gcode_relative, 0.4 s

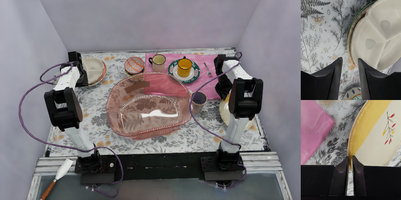R 337 -371 80, -5 -44 -90, -71 -62 34, 4. L 437 405 116, 32 37 -87, 89 18 41, 28. Camera -208 18 982, 51 1 -86, -1 -100 -2

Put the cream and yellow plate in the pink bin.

T1 G91 G1 X-0.6 Y-1.4 Z5.0 A-0.3 B-0.2 C0.2 S0.0
T2 G91 G1 X0.0 Y0.0 Z0.0 A0.0 B0.0 C0.0 S26.8
